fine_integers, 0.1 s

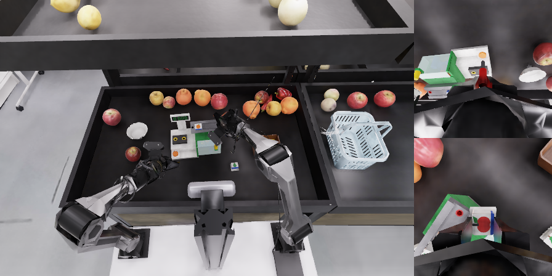R 479 -91 161, 42 0 -91, -69 -64 -33, 29. L 304 180 205, 62 -7 -78, 10 100 -2, 12. Camera -160 -4 1084, 54 0 -84, -3 -100 -2
47874,-9064,16080,-26256,12243,-5812,2945,30362,17996,20507,1133,24703,-622,1235

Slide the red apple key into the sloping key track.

50091,-9032,16855,-25908,11668,-6683,0,30352,18000,20504,1150,24719,-605,0
